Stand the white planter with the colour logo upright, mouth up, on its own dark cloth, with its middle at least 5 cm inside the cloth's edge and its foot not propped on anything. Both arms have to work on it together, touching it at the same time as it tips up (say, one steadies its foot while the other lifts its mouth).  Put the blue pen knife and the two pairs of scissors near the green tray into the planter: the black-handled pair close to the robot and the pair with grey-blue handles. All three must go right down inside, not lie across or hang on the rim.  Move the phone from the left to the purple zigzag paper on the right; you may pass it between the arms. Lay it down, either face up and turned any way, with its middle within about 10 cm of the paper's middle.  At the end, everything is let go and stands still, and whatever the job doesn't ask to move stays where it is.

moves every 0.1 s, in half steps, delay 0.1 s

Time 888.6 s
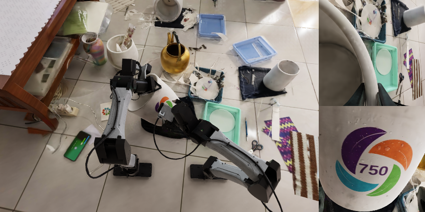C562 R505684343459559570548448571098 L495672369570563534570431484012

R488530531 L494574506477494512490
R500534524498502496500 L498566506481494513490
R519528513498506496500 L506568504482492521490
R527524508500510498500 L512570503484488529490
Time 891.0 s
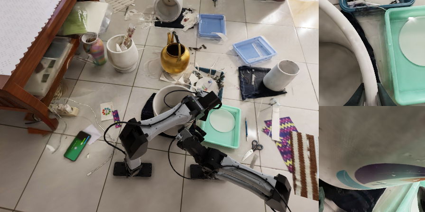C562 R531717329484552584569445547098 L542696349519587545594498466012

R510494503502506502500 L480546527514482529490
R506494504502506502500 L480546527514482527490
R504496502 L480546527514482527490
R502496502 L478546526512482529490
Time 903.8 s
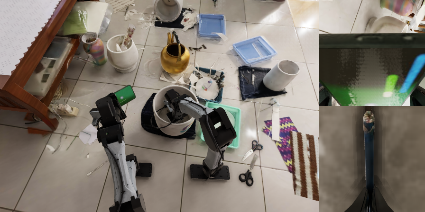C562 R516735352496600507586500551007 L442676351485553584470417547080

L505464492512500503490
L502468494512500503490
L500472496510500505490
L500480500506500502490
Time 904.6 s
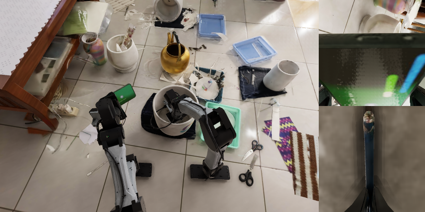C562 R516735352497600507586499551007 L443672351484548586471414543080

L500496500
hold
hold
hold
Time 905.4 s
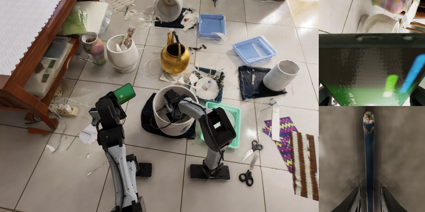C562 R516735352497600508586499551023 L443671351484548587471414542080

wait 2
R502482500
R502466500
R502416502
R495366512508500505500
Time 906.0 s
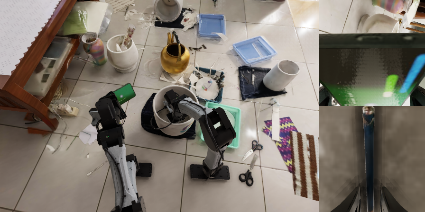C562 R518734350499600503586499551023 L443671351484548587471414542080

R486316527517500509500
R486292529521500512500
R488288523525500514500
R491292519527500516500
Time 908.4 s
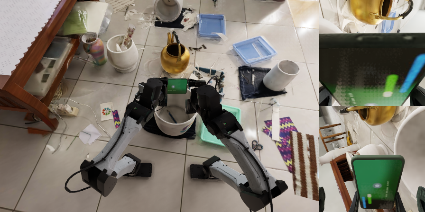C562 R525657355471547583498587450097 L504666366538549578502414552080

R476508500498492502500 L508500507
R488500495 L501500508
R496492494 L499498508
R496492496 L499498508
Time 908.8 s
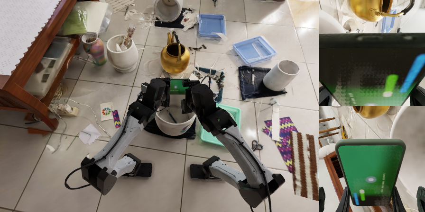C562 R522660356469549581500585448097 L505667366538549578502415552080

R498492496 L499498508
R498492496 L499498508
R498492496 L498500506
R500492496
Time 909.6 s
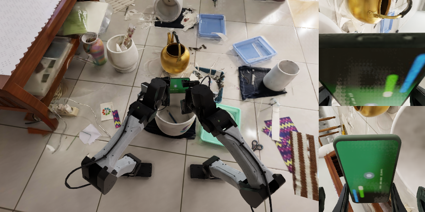C562 R522660355468549581499586448097 L505666367537548580501414551080

R500496500
R500496500
R502496500
R500496500
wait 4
R495504510502498500500
R493510520502496502500
R486526533500494500500
R481552545494490498500
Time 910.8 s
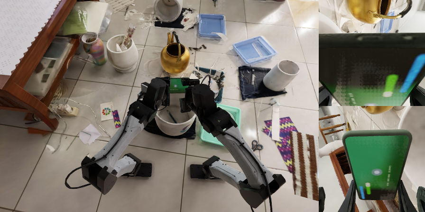C562 R520657356466544583497588452097 L505666367537548580501414551080

R483564547490492493500
R487566543489494491500
R490556533491494491500
R498544528494496494500
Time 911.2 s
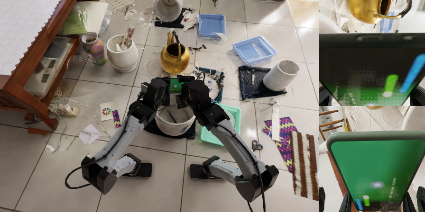C562 R517661363463545581498587451097 L505666367537548580501414551080

R503538518494498494500
R505538512494500494500
R505532512495500492500
R507528515493500491500
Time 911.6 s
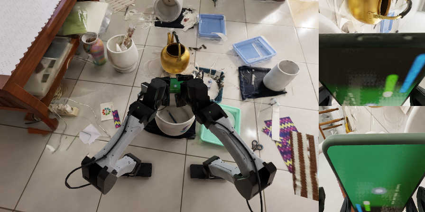C562 R516662365462544581498587452097 L505666367536548580501414551080

R507528513493500491460
R507524513494500494460
R509510513498502494460 L502502496
R509512513498502494460 L502502496
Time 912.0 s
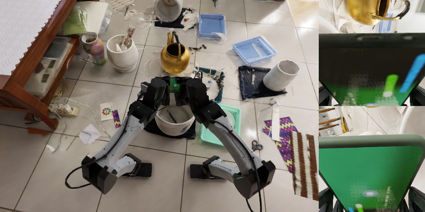C562 R515664365462546580499586449080 L505666367536547581500414550080

R509510513498502494460 L502502496
R509512513 L502502496
R511510513 L502500496
R511508511500502494490 L504500496
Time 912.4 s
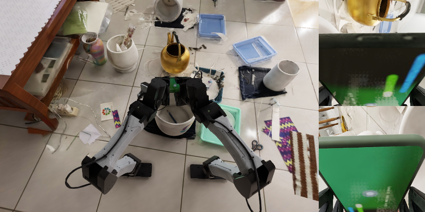C562 R515665366461547579500586449080 L504666367535548581500414551080

R511508509500504494490 L504498494
R511506509500504494490 L504496494
R511506509500504494490 L504496496
R511506509500504494490 L504496496
R511506509500504494490 L504496496
R511506509500506494490 L504496496500506500519
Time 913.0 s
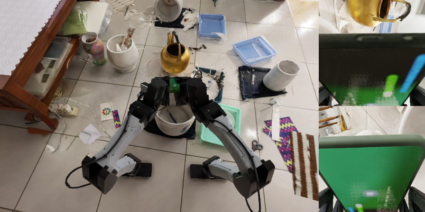C562 R515665366460547579500586449080 L504667367534548581499414551080

R513506509500506494490 L504496496500506500519
R513506509500506496490 L504496496500506500516
R502490496 L496506500
R495484490504498506490 L492510503500496506500
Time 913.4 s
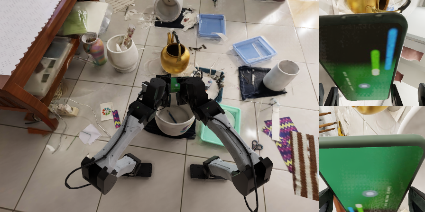C562 R517668368466550579502585447080 L506665366540547579500414551097

R493484489504498506490 L490512505500494506500
R495484490504498506490 L480504495500494504500
R497486492504498506490 L469498484500494504500
R512492497502502504490 L436484465500492502500
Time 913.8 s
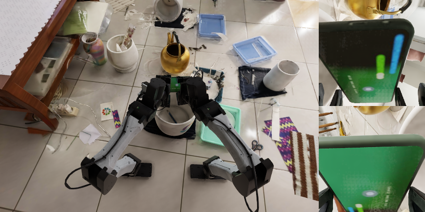C562 R518666368465549580502586449080 L505665365539548578502414551097

R526498500500506502490 L405474455502488502500
R568502497498516502490 L372480467502474500500
R607504496496524502490 L359492482502464500500
R641512494492534501490 L353514485498458500500
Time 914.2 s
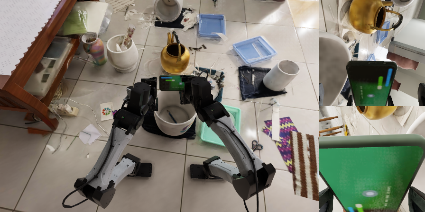C562 R525664367470547583497587450080 L487659359529546584496413549097

R651516495490538501490 L353532479494456502500
R648532511482540503490 L364542466492456499500
R642544526474538504490 L377542457494456500500
R635554540469536510490 L401540457494462500500
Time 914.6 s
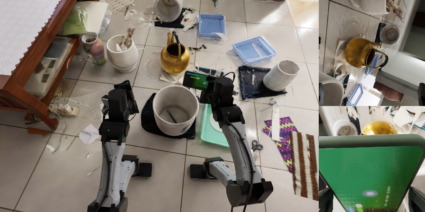C562 R553665367493551586482584449080 L460659353503545589481412545097

R635546550469536512490 L419538460494468500500
R635540542473536516490 L448534472494480498500
R638538534477536518490 L467538484490488497500
R641542520478538523490 L486534495492496497500
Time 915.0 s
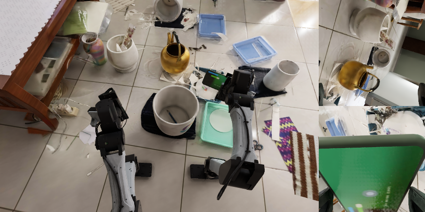C562 R578674373510566574464572441080 L447660346485543589474412539097

R644546510478538524490 L496530502492498497500
R642552498480538527490 L500528502492500497500
R643554490482538527490 L498526504494500498500
R638556476486538529490 L498526504494500498500
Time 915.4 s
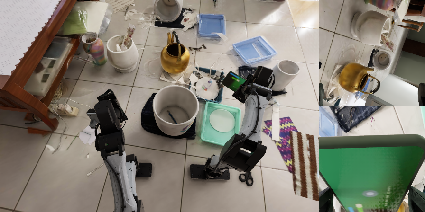C562 R604683373520577560442559443080 L446661345484544588473412539097

R637558466488538531490 L500526504494500498500
R634560453490538531490 L498518504
R630564447490538531490 L498510502
R623566435492538533490 L498506502
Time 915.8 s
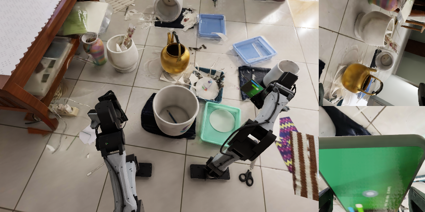C562 R632694363522586546420543457080 L446664345484546587473413541097

R619568428494538534490 L500504502
R612570418498540534490
R605572411500540534490
R593574402500540534490
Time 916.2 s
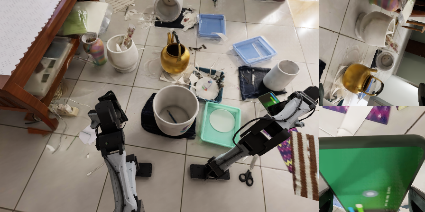C562 R652705347518591537407528477080 L445664345484546587473413541097

R590576398502540534490
R578578391504540534490
R570578387506540534490
R553580398508536531490
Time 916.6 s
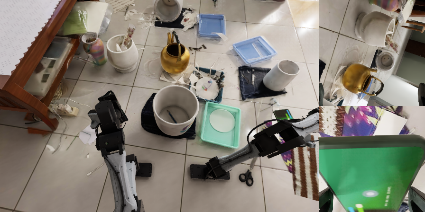C562 R666715330513594532401515497080 L445664345484546587473413541097

R543580411510530527490
R524586446508520523490
R514590473509512517490
R504582494509506513490
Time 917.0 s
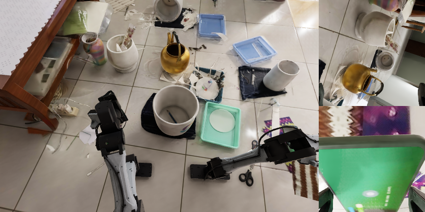C562 R674726313509595530401505514080 L445664345484546587473413541097

R488578505507504515490
R475574508507502517490
R475572508505502516490
R475558506505500516490
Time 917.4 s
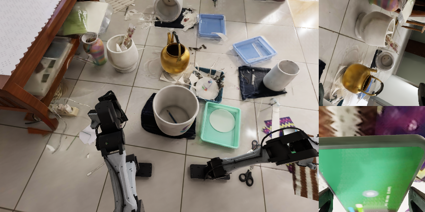C562 R677733313511594531401506515080 L445664345484546587472413541097

R475546506505500516490
R475540506505500514490
R477536506505500514490
R477536506505500514490
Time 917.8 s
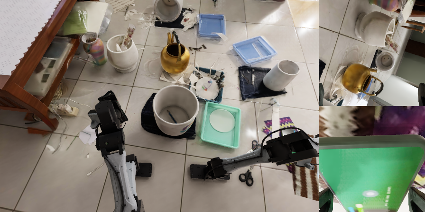C562 R676736313510594531401506516080 L445664345484546587472413541097

R477534506505500514490
R479530507505500512490
R484520505503500510490
R490510501
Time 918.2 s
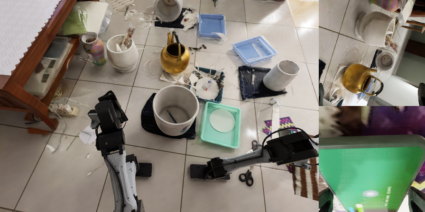C562 R675739314507594534401501515080 L445664345484546587472413541097

R494508498
R498506496
R498504496
R498504496
R500504496
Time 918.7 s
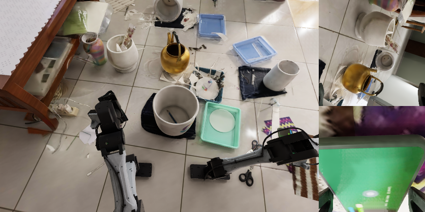C562 R674739314505594535401500515080 L445664345484546587472413541097

R500504496
R500504496
R500504496
hold
R500502498498500500519
R500502498498500500519
R500502498498500500516
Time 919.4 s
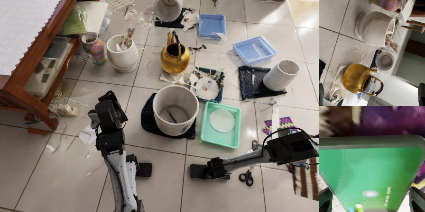C562 R674740314504594535401499515089 L445664345484546587472413541097

R504496500
R504494500
R504494500
R504480500
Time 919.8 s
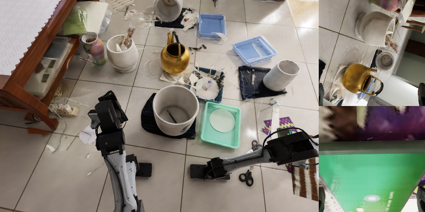C562 R673740314504594534401498516097 L446664345484546587472413541097

R502466500
R504434500
R508404503502500494500
R500380504500476478500
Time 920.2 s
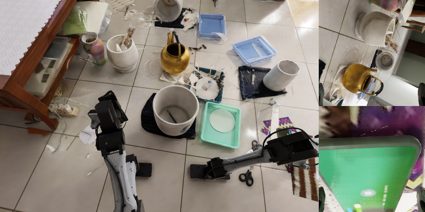C562 R671738313499594533401494516097 L446664345484546587472413541097

R488364505499452464500
R466368502495422452500
R450386500492404443500
R428420499488390445500
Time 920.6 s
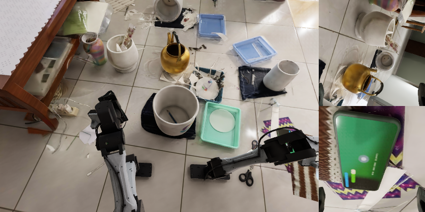C562 R668722312504595532400506494097 L446664345484546587472413541097

R422444502484384447500
R418456502482380447500
R418458500480378444500
R416464496478378444500
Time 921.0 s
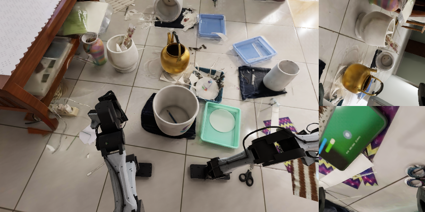C562 R655716311509595529421524444097 L446664345484546587472413541097

R416470494476378444500
R414480494474378448464
R414488492474378448464
R417500490472378450484
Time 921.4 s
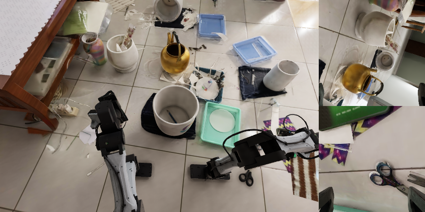C562 R640714309516595526472529409070 L446664345484546587472413541097

R415506488470378450500
R420516490469384452500
R426524493471388454500
R446532498475406462500
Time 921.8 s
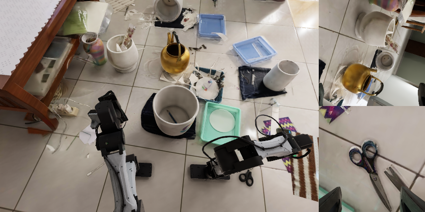C562 R625717306524594523537513408062 L446664345484546587472413541097

R462538503478422470500
R483536509487448479500
R495532514493468487500
R499516514499482492500
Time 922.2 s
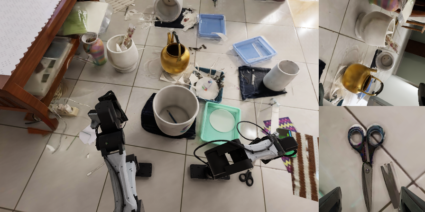C562 R621723305528594522562500422062 L446664345484546587472413541097

R495510512500488496500
R493504510502492496500
R495502510502492496500
R495502510502494496500
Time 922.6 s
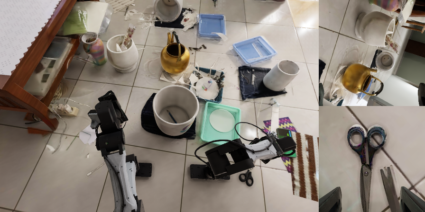C562 R621725305528593522565498424062 L446664345484546587472413541097

R495500512502494496500
R495500510
R498496506
R500494504
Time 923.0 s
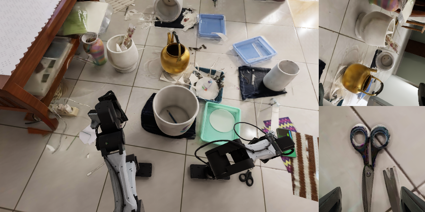C562 R621726306528593522566498425062 L446664345484546587472413541097

R500494504
R500496504
hold
hold
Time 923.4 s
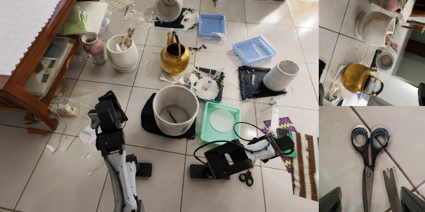C562 R621725306529593523567497426062 L446664345484546587472413541097

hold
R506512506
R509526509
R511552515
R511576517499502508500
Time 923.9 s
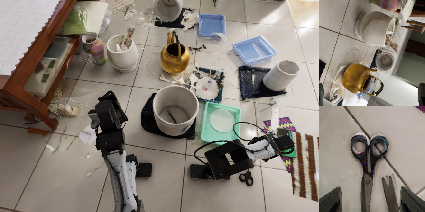C562 R623726308532591525568496426062 L446664345484546587472413541097

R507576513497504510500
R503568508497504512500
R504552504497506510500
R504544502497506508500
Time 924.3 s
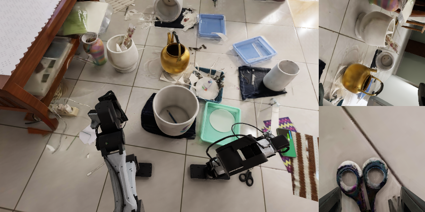C562 R626737312531592525569497427062 L446664345484546587472413541097

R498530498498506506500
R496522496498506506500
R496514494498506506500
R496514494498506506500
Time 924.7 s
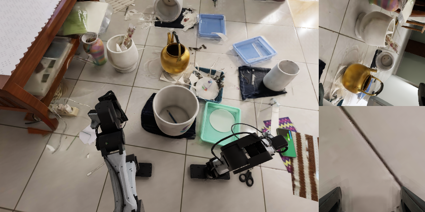C562 R626740312530592526569498427062 L446664345484546587472413541097

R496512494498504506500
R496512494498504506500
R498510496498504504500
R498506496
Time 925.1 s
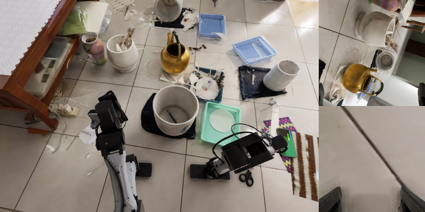C562 R626741312529592525568499427062 L446664345484546587472413541097

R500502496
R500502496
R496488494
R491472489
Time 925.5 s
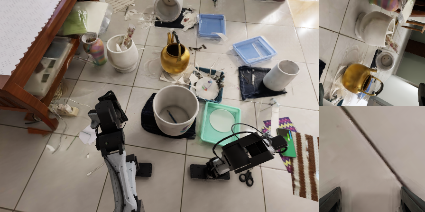C562 R626741312529592525567499426062 L446664345484546587472413541097

R472452476498484498500
R461432463500468494500
R449430456503444488500
R439440456505424486500
